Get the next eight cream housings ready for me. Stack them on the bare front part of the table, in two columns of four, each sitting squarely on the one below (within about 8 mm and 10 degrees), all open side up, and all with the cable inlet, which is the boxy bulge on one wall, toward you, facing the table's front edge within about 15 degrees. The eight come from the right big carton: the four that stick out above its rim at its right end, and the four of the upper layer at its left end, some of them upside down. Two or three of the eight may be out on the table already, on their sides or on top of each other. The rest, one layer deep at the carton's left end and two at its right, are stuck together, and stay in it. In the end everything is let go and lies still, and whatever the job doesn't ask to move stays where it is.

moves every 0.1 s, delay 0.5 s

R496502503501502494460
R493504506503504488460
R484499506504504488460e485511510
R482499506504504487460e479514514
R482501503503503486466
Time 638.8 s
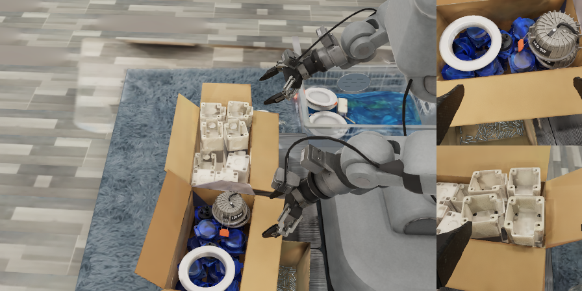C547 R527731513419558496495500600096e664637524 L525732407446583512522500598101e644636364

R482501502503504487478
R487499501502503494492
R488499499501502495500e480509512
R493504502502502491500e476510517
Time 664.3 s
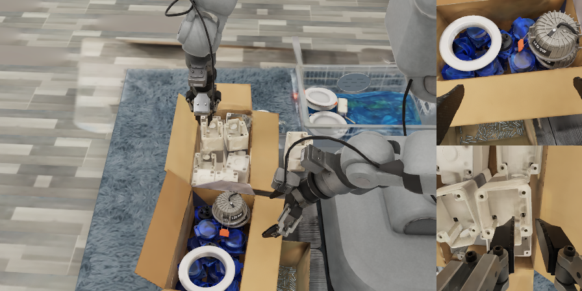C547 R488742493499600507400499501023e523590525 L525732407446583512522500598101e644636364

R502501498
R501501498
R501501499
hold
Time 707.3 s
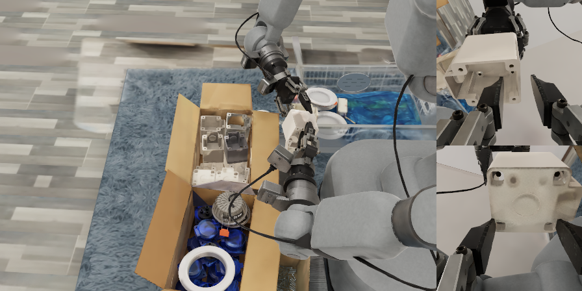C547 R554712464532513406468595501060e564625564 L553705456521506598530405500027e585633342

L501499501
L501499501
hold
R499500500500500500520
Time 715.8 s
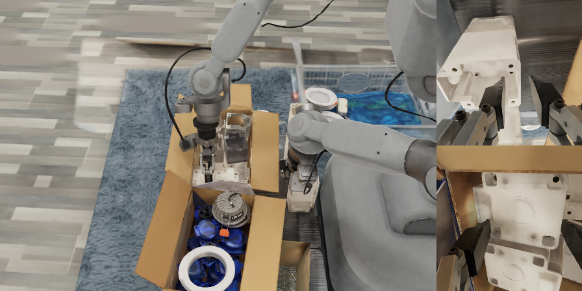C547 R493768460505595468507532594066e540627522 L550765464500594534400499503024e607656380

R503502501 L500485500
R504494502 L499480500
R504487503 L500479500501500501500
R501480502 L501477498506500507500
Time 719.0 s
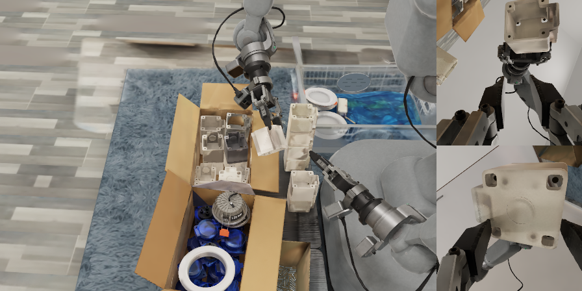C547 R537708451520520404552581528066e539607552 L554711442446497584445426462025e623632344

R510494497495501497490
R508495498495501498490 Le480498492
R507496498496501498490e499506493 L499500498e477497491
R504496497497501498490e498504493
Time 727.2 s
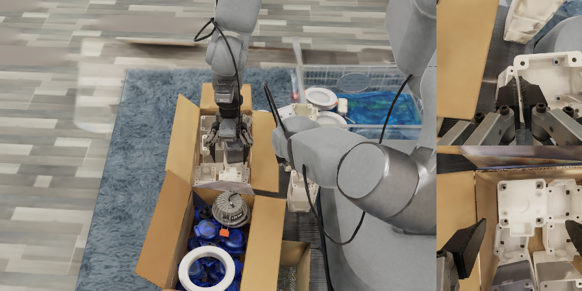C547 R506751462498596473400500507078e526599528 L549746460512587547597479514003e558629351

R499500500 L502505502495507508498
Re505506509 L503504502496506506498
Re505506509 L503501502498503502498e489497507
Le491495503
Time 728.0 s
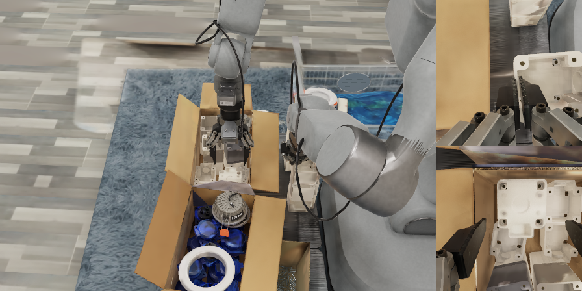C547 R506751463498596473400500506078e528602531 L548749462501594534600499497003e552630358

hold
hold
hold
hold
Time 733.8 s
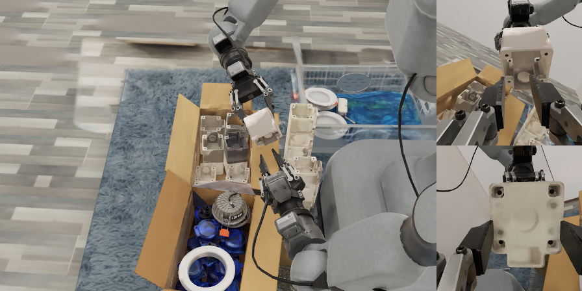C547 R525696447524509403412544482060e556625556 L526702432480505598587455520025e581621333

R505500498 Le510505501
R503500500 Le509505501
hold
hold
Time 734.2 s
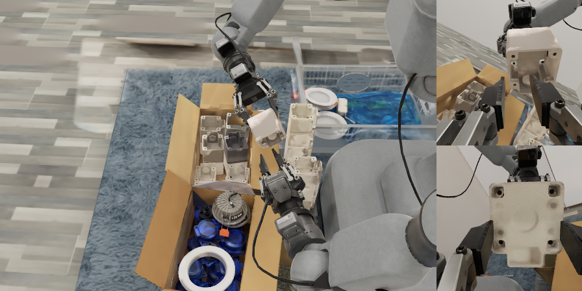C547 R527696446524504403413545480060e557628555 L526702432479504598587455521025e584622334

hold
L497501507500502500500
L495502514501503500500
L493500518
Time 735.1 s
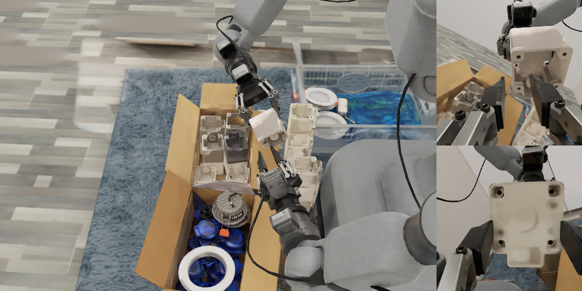C547 R527695446524503403413545480060e557628554 L524702437481503598587454518025e584625336

L499500502500500500476
L500500501500500500476
L500500500500500500485
hold
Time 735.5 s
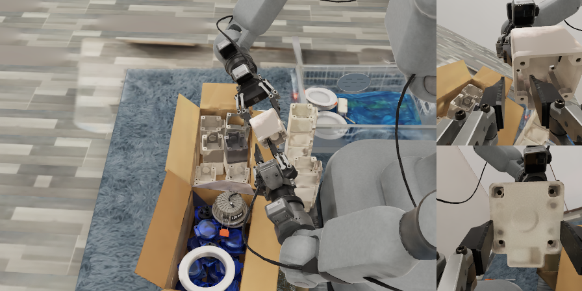C547 R528696446524503403413545480060e558628554 L523702442482503598587454518025e585628338

hold
hold
R500501500500500500520
R500501500500500500520
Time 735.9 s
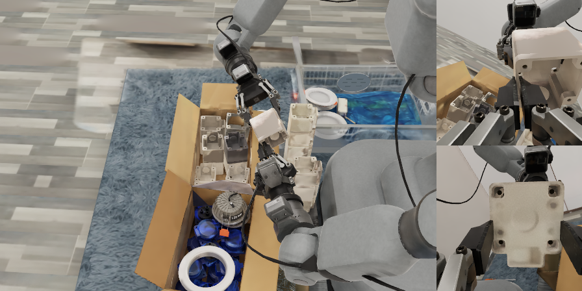C547 R528695446524503403413545480060e558628554 L523702442481503598587454518003e585629338

R500500500500500500516
R500499499500500500505
hold
hold
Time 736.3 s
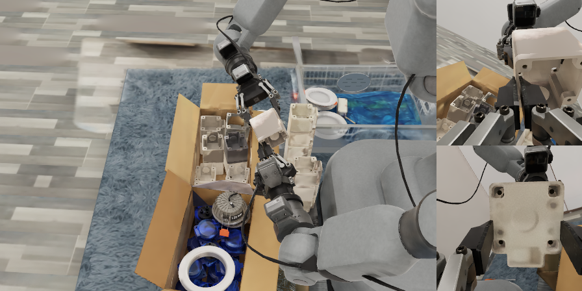C547 R528695446524503403413545480062e558628554 L523702442482503598587454518003e585629338

hold
R497500512 L502501492498499498498
R494499524 L505502485496499497498
R491502534504502501500 L509505488492498494498
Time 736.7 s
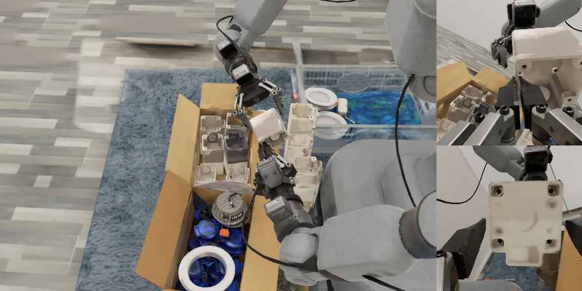C547 R528696446524503403413545480078e558628555 L523702442482503598587454518003e585628338

R492505536508503503500 L511506498490497492498e514481484
R497504534509503503500 L515503504492497492498e513483486
R501504532509503502500 L512502505493497492498
R504505533510503502500 L512505505491497491498
R504506533510503503500 L512504507491498492498
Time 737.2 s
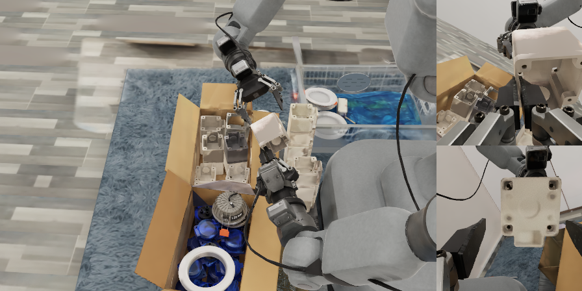C547 R526696453524505403413545481078e559626558 L524705437479511597584452524003e587624335

R504506533510503503500 L514503508492498492498
R505507533510503502500 L513504508491497492498
R505506533510503502500 L513504508491497491498
R505507532510503503500 L513503509492498491498
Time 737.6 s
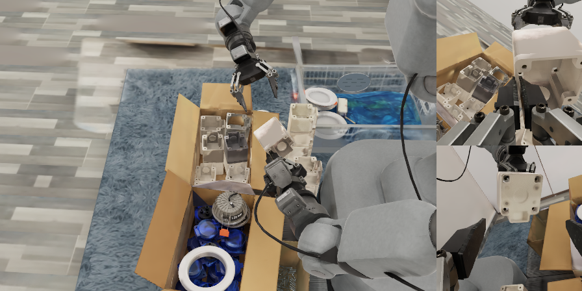C547 R526700470517522404410544494078e564617570 L529708437477530593575446537003e590616329

R505507532510503503500 L511504508492497492498
R505508532510503502500 L510504508492497492498
R505508532510503502500 L511503508492497492498
R505509533510504503500e522487514 L510503508491497492498
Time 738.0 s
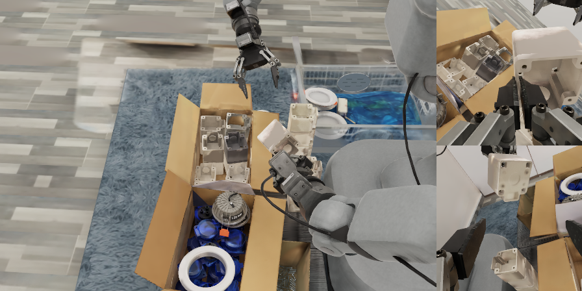C547 R527703484512537408409540505078e570608579 L533711439477546586567443548003e591611326

R505509532510504503500e523489513 L510503509491497492498
R505510531510504502500 L510503510492497492498
R505510530510503502500 L510504511492497491498
R504510529509503503500 L509503510492498492498
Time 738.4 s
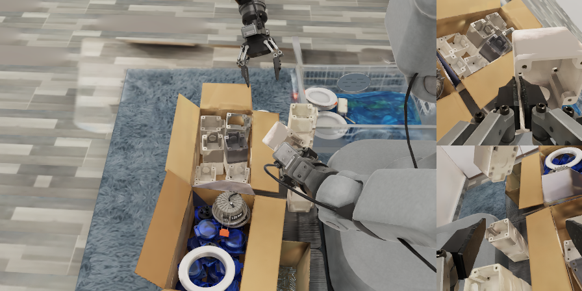C547 R529707496507549413408536513078e576602585 L537714440479558579558443558003e591609325

R503512523508503503500 L509503511490497491498
R505515518508503502500 L510506512488495489498e497523512
R505509509504501500500 L511505516488495489498e494528517
R505503502 L512506515487496489498
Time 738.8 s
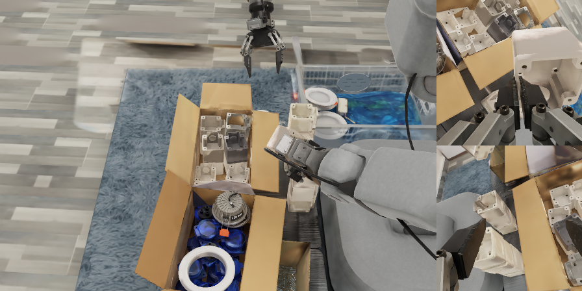C547 R530712510500562422408530524078e584597589 L541718441484571568548445569003e590611326

L511507513487496488498
L510507514488496488498
L508508512487495489498e472526529
L509510512486495489498e466523531
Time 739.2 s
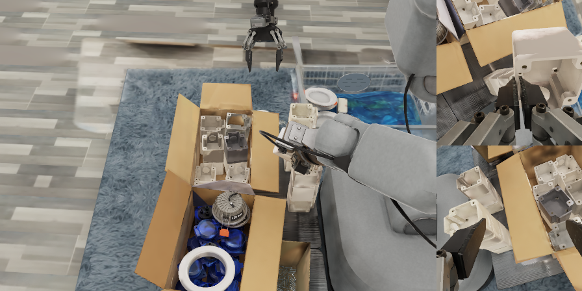C547 R531716517495569428408524530078e587594591 L546722443492585553535453581003e588618330

L510511511486496488498
L510511511486496488498
L504507506492498494498
L504507506494498494498e473501517
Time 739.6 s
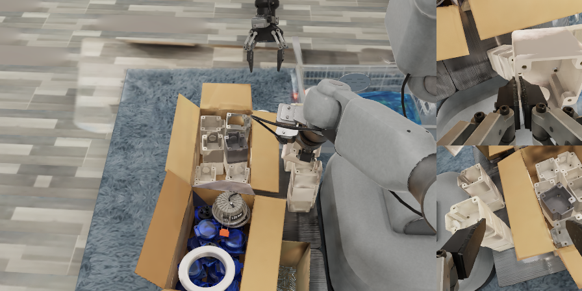C547 R532717517496569428408525529078e587594591 L552725447505594534521465592003e582630341

L507509502491497492498e467499519
L503508504490498494498
L502506503494499496498
L502505503496499496498e479495511
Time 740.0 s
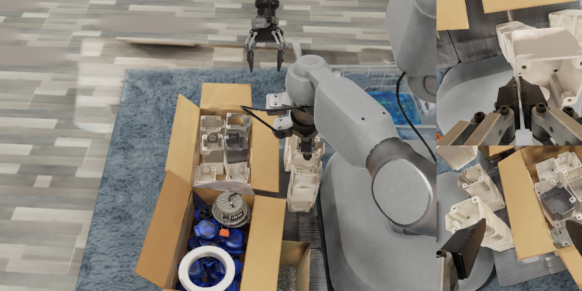C547 R532717517496569428408525529078e587594591 L556728451517597518512480597003e572638354

L502506501495498496498e474492510
L500506501495499497498
L502506500495499496498
L503506501495499496498e480495514
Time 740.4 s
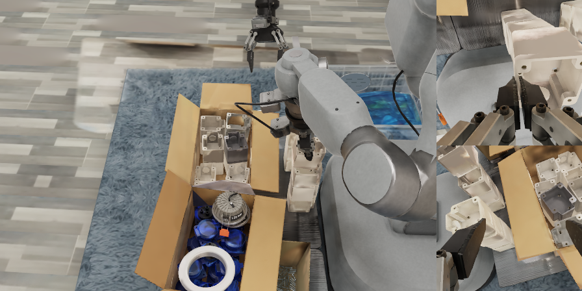C547 R532717517496569428408525529078e587594591 L558731452526596509507489599003e563639361

L502505502495499497498e477492514
L498503499497500499498
hold
hold
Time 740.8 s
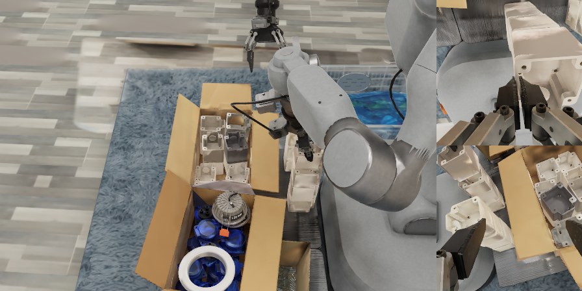C547 R532717517496569428408525529078e587594591 L559733452531595503504495600003e556638365

hold
hold
hold
hold
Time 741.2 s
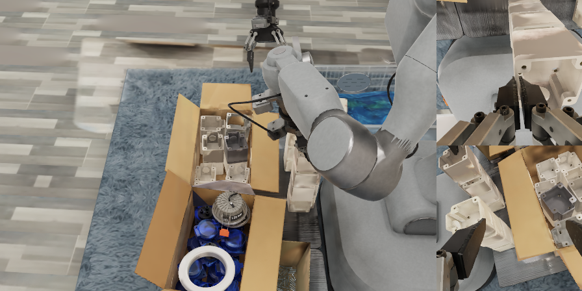C547 R532717517496569428408525529078e587594591 L559734453534594500503499600003e552637369

L501503501499500500498
L501506501498501500498
L501506502e488494506
L501505501e485490503
L498503499
L499502499
L500501501500500500523
L501500501500500500523e494495501
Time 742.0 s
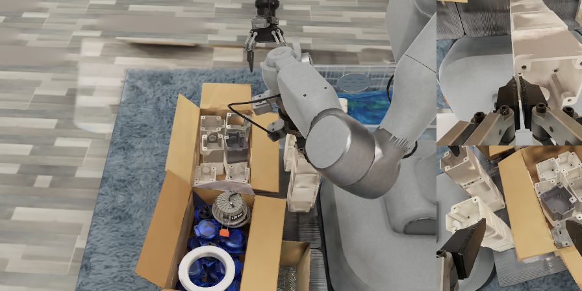C547 R532717517496569428408525529078e587594591 L560736453535594498503500600003e550637370

L501500502501500500518e494495500
L499500501500500501505
hold
hold
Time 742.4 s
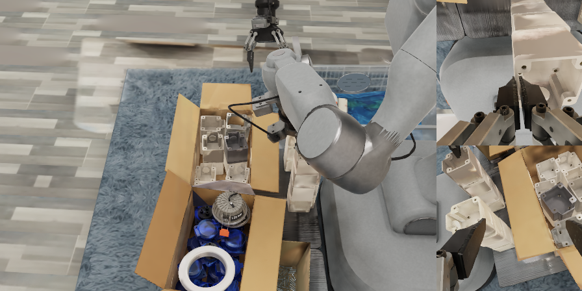C547 R532717517496569428408525529078e587594591 L560737452534594498504501600006e547634371

hold
hold
hold
L501492500
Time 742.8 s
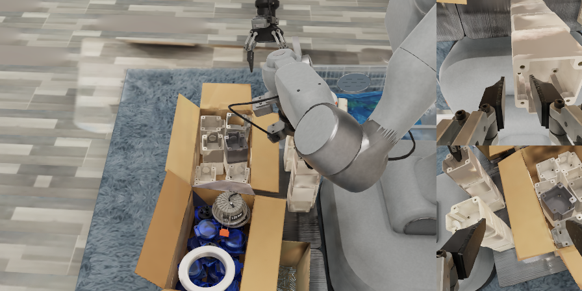C547 R532717517496569428408525529078e587594591 L560737452534594498504501600024e546634371

L500485500
L499481499
L497480500e489487495
L498474500e486483495
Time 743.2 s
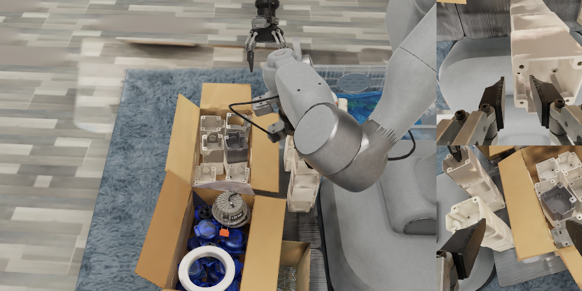C547 R532717517496569428408525529078e587594591 L560736453534594498504501600025e546633371

L497469498
L498472498
L498476500
L498486500e492490498
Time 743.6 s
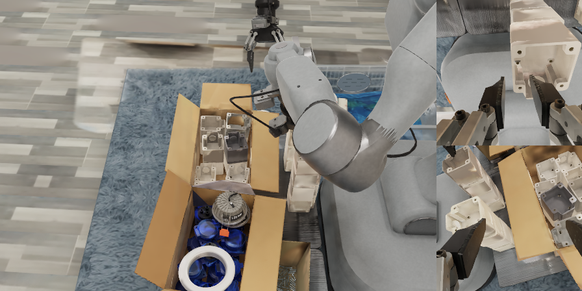C547 R532717517496569428408525529078e587594591 L561730453534594498503501600025e544631369

L498495500e494492499
L499500498
hold
hold
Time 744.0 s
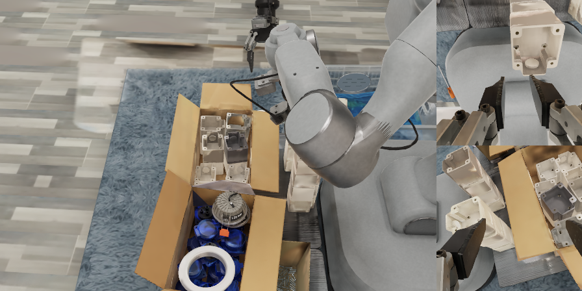C547 R532717517496569428408525529078e587594591 L560719453534594498504501600025e540626368

hold
hold
hold
hold
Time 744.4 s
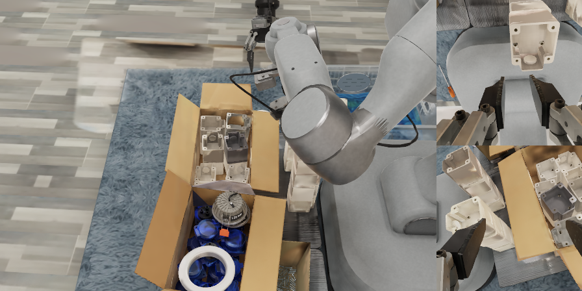C547 R532717517496569428408525529078e587594591 L560718453534594498504501600025e539624368

hold
hold
hold
hold
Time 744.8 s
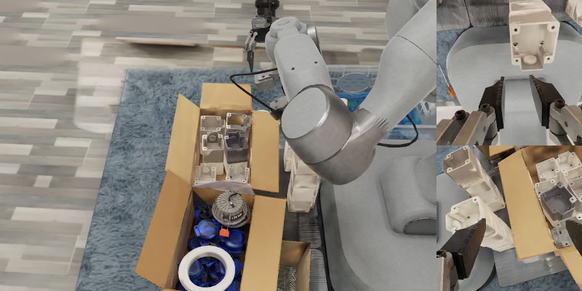C547 R532717517496569428408525529078e587594591 L560718453534594498504501600025e539624368

hold
hold
hold
hold
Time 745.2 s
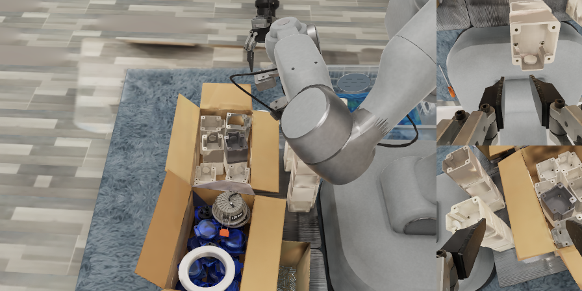C547 R532717517496569428408525529078e587594591 L560718453534594498503501600025e539624367

done
